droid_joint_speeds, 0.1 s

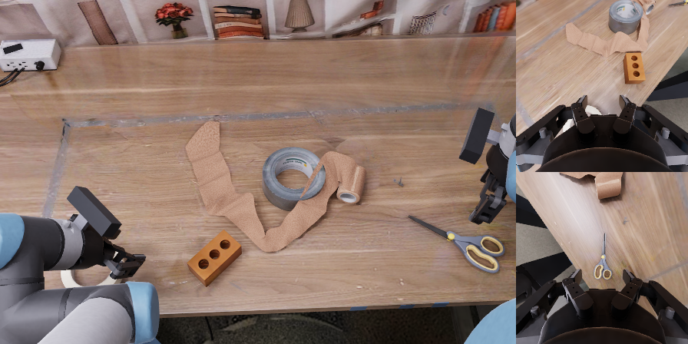R joints -211 -98 126 -118 -90 -90, 398 -338 167, -1 1 -100, 85 -53 -1, 82. L joints -180 -92 147 -166 -111 45, 384 296 103, 33 -37 -87, -75 -66 -1, 65. Camera 25 84 891, 54 -4 -84, -8 -100 0

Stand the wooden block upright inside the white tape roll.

[0.00, -0.01, -0.01, 0.02, 0.00, 0.00, 0.00, -0.64, 0.10, 0.30, -0.72, 0.25, -0.62, 0.12]
